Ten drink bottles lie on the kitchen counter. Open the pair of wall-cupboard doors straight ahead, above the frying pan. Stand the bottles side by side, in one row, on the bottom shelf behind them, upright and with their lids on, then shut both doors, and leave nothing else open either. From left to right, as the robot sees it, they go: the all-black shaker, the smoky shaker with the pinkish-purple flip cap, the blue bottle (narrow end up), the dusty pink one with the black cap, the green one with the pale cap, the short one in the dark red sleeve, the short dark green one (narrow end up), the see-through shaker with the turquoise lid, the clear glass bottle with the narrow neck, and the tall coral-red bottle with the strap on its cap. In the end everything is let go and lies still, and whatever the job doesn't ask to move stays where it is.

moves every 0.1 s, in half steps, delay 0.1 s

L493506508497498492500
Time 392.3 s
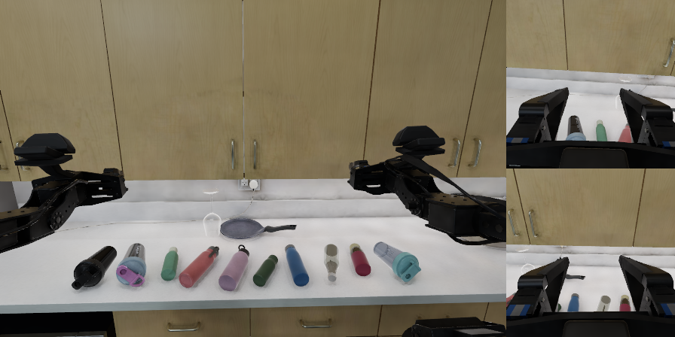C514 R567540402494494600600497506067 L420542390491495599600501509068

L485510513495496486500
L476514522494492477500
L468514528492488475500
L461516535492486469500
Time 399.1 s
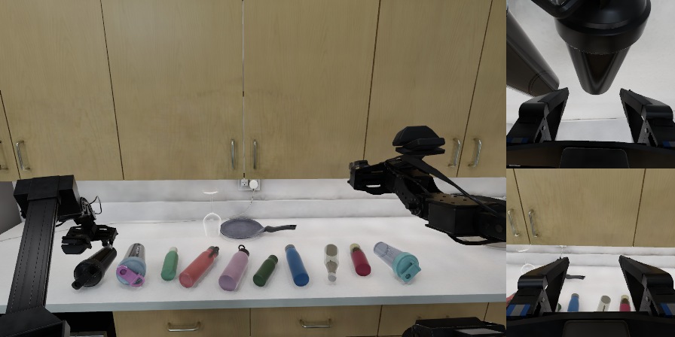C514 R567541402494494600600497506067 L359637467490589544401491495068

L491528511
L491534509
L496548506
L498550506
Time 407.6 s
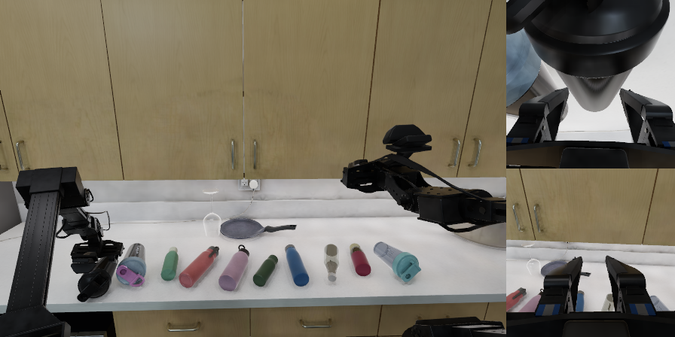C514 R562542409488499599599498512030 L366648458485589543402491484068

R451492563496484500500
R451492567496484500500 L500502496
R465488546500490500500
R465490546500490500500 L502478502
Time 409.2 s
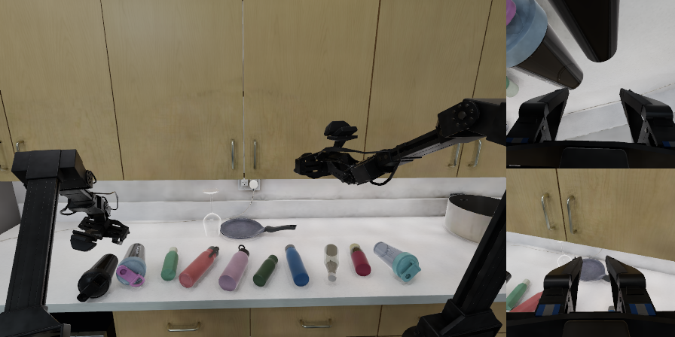C514 R535549444462508592592500539030 L373625463481583552405472510068

R454488551504488502500 L534440525510530523500
R463486539504490502500 L526444522511522519500
R459484541506490502500 L532442522510524521500
R452484551506488502500 L536440525512530525500
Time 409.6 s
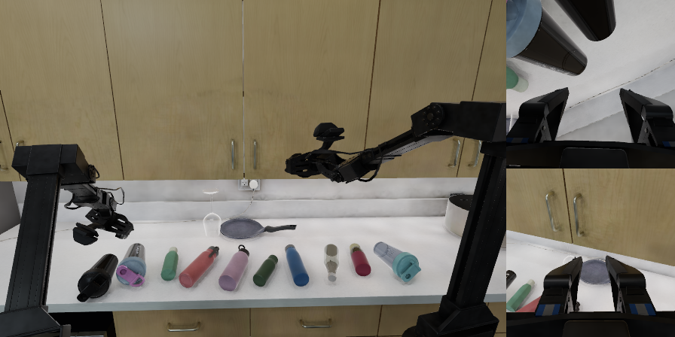C514 R529551452457509590590501543030 L376620466480580557410462521068

R461482537506490502500 L529448520511524519500
R463482535506492504500 L533446520510526521500
R459484543508490505500 L537442521512530525500
R452486549508490505500 L546436525514536529500
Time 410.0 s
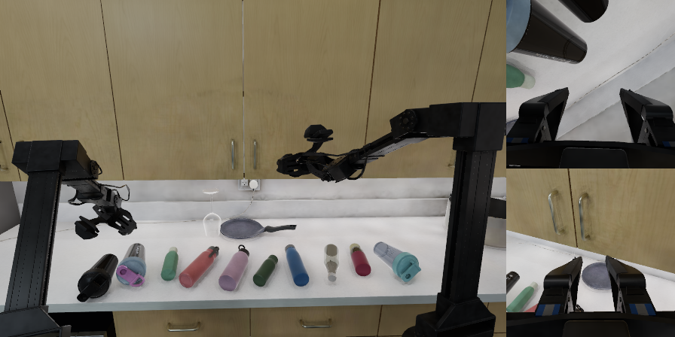C514 R522553461452509587588502548030 L381614469480574564421449535068

R452484547508490505500 L550434526514536531500
R457480541506490504500 L550434524516536531500
R459476537508490505500 L552436524516536533500
R466476532508492503500 L553436522516536533500
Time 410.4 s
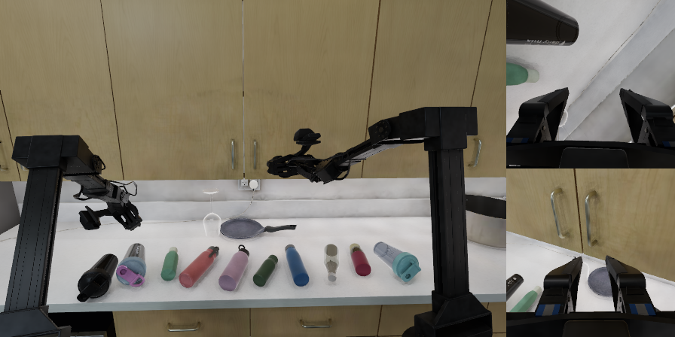C514 R514556469447508584585503553030 L389606472482566573441433545068

R468474528508492503500 L555436520516536533500
R470470522508494505500 L555436520516534533500
R474472520508494505500 L555438518516534533500
R483466511508496505500 L557438516515534535500
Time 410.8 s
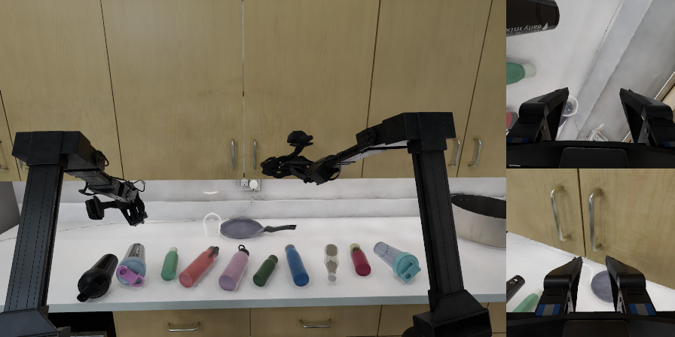C514 R510558474444507582583503556030 L398598475485558580465421550068

R492462503508498503500 L559438516517534535500
R494460498508500503500 L559440514517534535500
R496462496506500502500 L559440514517534535500
R494460496506498502500 L561440513519532536500
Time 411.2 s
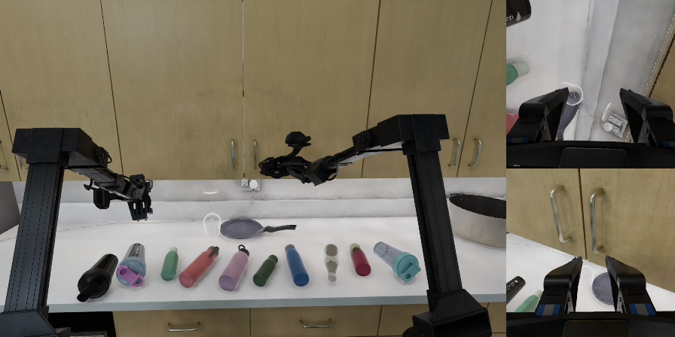C514 R509558475444507582583503556030 L405592477490550586489413549068

R496462496506498502500 L563440511519532536500
R498464496506500502500 L561440511520530534500
R500468496506500502500 L564438509520530534500
R500470496 L564438509519530536500
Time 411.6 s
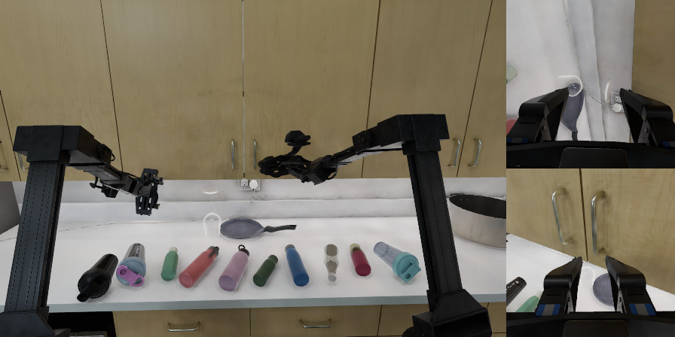C514 R508556475443506582582503557030 L416584479498539592519410539068

R498480496 L566440507521530536500
R500488496 L566442505521528536500
L568442503521528536500
L570442503523528536500
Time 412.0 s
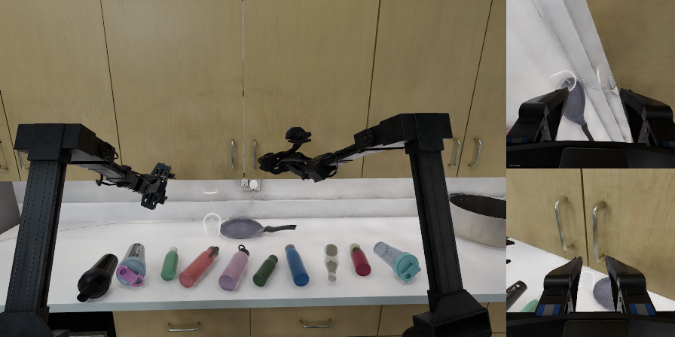C514 R508554475443504582582503557030 L425578480504532595541413527068

L568442501523528536500
L570444499523528536500
R502504500 L568442499523526538500
L570444497523526538500
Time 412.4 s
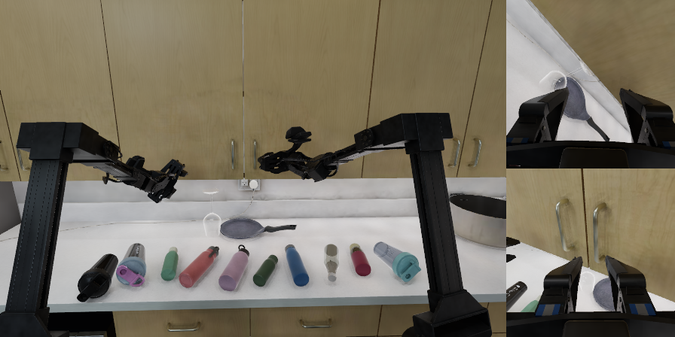C514 R508554475443504582582502557030 L437571480515522596565424508068

L573444495525526536500
L573440495527526536500
L573440495527526536500
L573440493527526536500
